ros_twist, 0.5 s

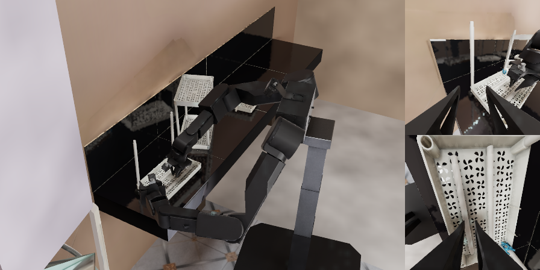R 587 86 81, 21 4 -98, 93 -33 18, 18. L 639 271 167, 68 -74 -1, -74 -68 0, 47. Base. Camera -39 1552 1380, 27 -78 -56, -95 -32 0

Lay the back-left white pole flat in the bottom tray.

right_twist: {linear: {x: 0.061, y: 0.026, z: 0.014}, angular: {x: 0.46, y: -0.21, z: -0.42}}
right_gripper: {position: 0.016}
left_twist: {linear: {x: 0.099, y: -0.076, z: 0.012}, angular: {x: 0.01, y: -0.03, z: 0.03}}
left_gripper: {position: 0.047}
cmd_vel: {linear: {x: 0.000, y: 0.000}, angular: {z: 0.000}}
